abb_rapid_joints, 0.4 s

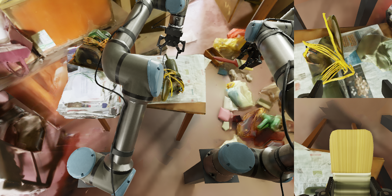R joints -102 -91 -104 -79 111 78, 449 -438 240, 0 34 -94, -100 0 0, 54. L joints -114 -140 -36 -124 89 -189, 555 -88 190, -48 20 -85, 28 96 7, 88. Camera -124 36 931, 49 0 -87, -3 -100 -2
T_ROB_R: MoveAbsJ [-101.6,-90.7,-104.0,-78.9,110.8,77.8], vmax, fine, tool0;
T_ROB_R: g_MoveTo 54.1;
T_ROB_L: MoveAbsJ [-114.0,-140.0,-36.4,-123.6,89.0,-188.7], vmax, fine, tool0;
T_ROB_L: g_MoveTo 87.6;

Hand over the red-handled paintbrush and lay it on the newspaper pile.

T_ROB_R: g_MoveTo 14.0;
T_ROB_L: MoveAbsJ [-109.2,-123.4,-54.3,-114.1,88.9,-163.7], vmax, fine, tool0;
